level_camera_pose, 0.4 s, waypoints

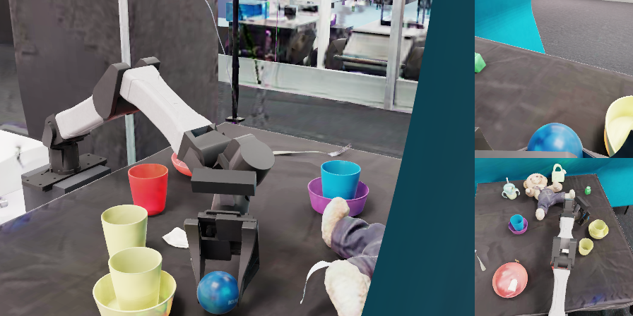R -25 538 814, -13 42 -90, -99 0 14, 52. Camera 568, 0 37 93, 100 0 0
R494634454487542410401500514052

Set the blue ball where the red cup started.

R494629454486542411401499515011
